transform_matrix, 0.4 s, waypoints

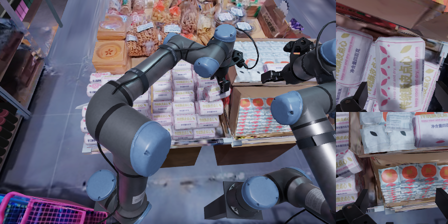R 379 -358 424, 46 1 -89, 1 -100 0, 87. L 467 -171 280, 6 -13 -99, -91 -42 0, 88. Camera -139 38 1004, 53 3 -85, 5 -100 0
right matrix: 0.887 0.008 0.462 0.379 0.006 -1.000 0.006 -0.358 0.462 -0.003 -0.887 0.424; gripper: 0.087
left matrix: 0.411 -0.910 0.058 0.467 -0.901 -0.415 -0.127 -0.171 0.139 0.000 -0.990 0.280; gripper: 0.088

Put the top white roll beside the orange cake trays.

left matrix: 0.411 -0.910 0.057 0.469 -0.901 -0.415 -0.126 -0.176 0.139 0.000 -0.990 0.229
